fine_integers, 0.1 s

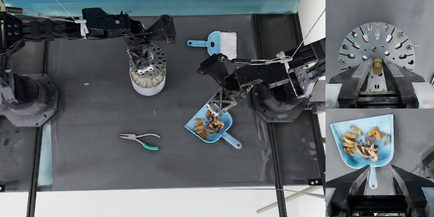R -61 -226 154, 0 0 -100, 61 -80 0, 29. L 86 22 191, 5 -25 -97, -98 -18 0, 14. Camera -319 -11 993, 28 -2 -96, -2 -100 1
-6066,-22615,15409,-29739,-10019,-64,2872,8615,2219,19064,22783,-18935,3021,1399

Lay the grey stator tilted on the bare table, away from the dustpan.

-6077,-22591,15416,-29731,-10026,-62,2956,8787,1657,21890,22397,-18620,3794,0
